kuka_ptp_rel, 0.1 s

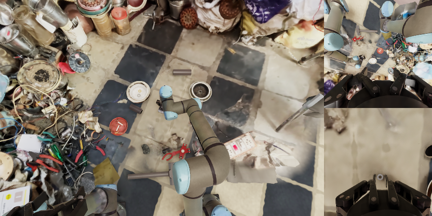R joints 98 -49 81 -122 -91 34, 682 -72 23, 1 0 -100, 43 90 0, 30. L joints 0 -107 32 -15 -62 -91, 258 225 724, 47 2 -88, -3 100 1, 87. Camera 320 -19 1151, 31 -3 -95, -7 -100 0

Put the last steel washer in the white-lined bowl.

R: PTP_REL {A1 0.00, A2 0.04, A3 0.06, A4 -0.11, A5 0.00, A6 0.00}
R: GRIP(30.6)
